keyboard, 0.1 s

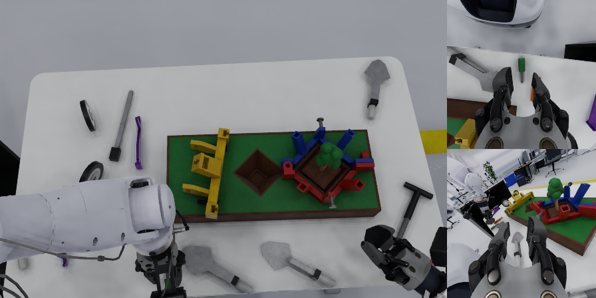R 278 848 176, -78 -4 63, 56 42 71, 31. L -123 964 121, 6 93 -36, -99 0 -17, 36. Camera 1019, 0 92 39, 100 0 0

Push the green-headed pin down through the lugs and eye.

R> a1 f2 s3 j1 L> r1 s1
